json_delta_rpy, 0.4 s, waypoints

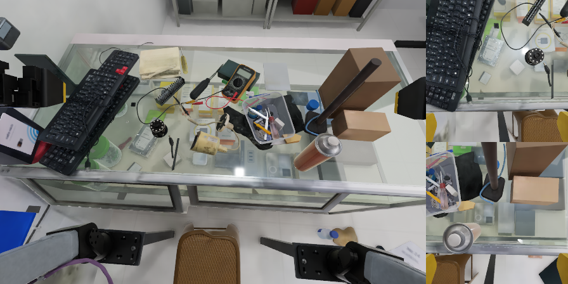R 277 -348 324, 48 2 -88, 3 -100 0, 93. L 268 354 321, 47 -1 -88, 1 -100 2, 93. Camera 67 4 585, 42 4 -91, 6 -100 -2

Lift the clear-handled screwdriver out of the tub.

{"right": {"position": {"x": 14.8, "y": 25.3, "z": -29.6}, "rotation": {"roll": 0.7, "pitch": 5.3, "yaw": 1.2}, "grip": 0.37}}
